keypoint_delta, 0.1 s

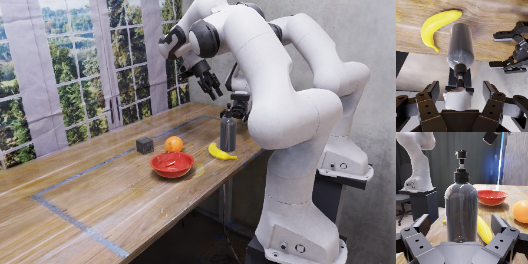R 159 459 1339, -33 5 -94, -94 1 33, 85. L 80 328 1285, 52 82 -24, 42 -1 91, 62. Camera 569, 0 36 93, 100 0 0

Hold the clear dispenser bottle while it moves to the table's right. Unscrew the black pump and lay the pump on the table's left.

R496505489500500500500499500 L505509497499500496503500504
